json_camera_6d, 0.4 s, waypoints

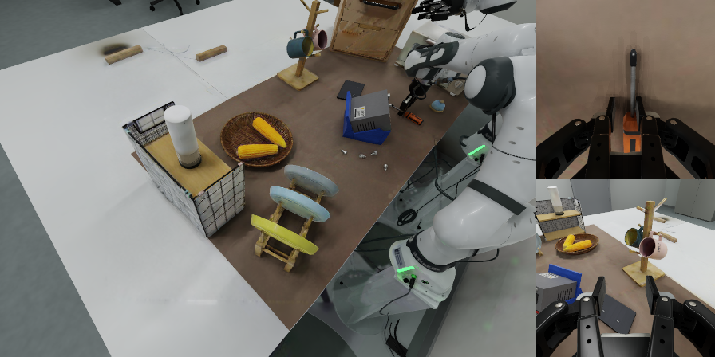R 613 -676 994, -97 23 1, -19 -82 53, 48. L 628 -312 1135, -8 56 82, 72 -53 44, 28. Camera 743, 8 -55 -83
{"right": {"position": [0.613, -0.676, 0.994], "rotation": [-0.134, -0.516, -0.846, -0.189, -0.825, 0.533], "gripper": 0.048}, "left": {"position": [0.628, -0.312, 1.135], "rotation": [-0.685, -0.631, 0.363, 0.724, -0.533, 0.439], "gripper": 0.028}}

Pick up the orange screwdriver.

{"right": {"position": [0.612, -0.676, 0.994], "rotation": [-0.143, -0.517, -0.844, -0.182, -0.825, 0.536], "gripper": 0.048}, "left": {"position": [0.629, -0.310, 1.145], "rotation": [-0.701, -0.625, 0.343, 0.709, -0.559, 0.430], "gripper": 0.000}}
